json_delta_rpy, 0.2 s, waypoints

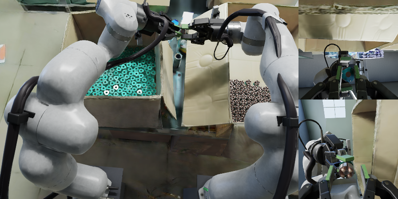R 607 -61 419, 1 100 -8, 0 -8 -100, 57. L 607 -38 418, 15 -84 -52, 98 18 -2, 28. Camera -18 38 1163, 38 2 -92, 8 -100 1

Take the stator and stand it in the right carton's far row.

{"right": {"position": {"x": 0.1, "y": -0.1, "z": 0.2}, "rotation": {"roll": 0.0, "pitch": -0.1, "yaw": 0.0}, "grip": 0.18}, "left": {"position": {"x": -2.7, "y": 1.8, "z": -2.8}, "rotation": {"roll": 0.1, "pitch": 0.2, "yaw": 0.0}, "grip": 0.01}}
